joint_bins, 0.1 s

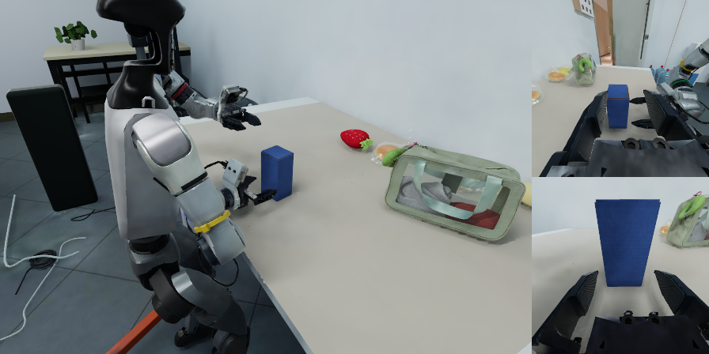R joints -28 -30 85 -14 24 -13 -72, 248 -1 47, 97 24 -6, 24 -97 1, 81. L joints -67 89 -99 -11 -87 -45 -46, 259 97 179, 24 -97 -2, -97 -24 2, 50. Camera -60 -638 483, 38 77 -50, 90 -45 0

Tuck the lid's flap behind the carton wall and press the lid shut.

129 127 129 126 126 128 127 255 128 130 128 128 126 128 125 153
